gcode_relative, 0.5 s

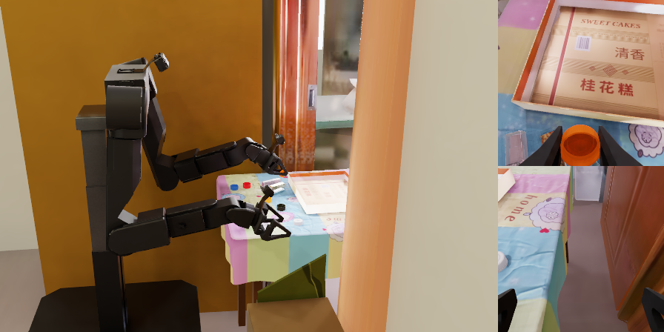R 443 -220 52, 93 2 -38, 3 -100 1, 99. L 516 172 78, 78 11 -62, 14 -99 0, 29. Camera 150 -1693 791, 12 93 -34, 99 -13 0

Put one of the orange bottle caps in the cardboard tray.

T2 G91 G1 X69.9 Y-12.8 Z9.9 A0.3 B1.2 C-2.7 S21.6
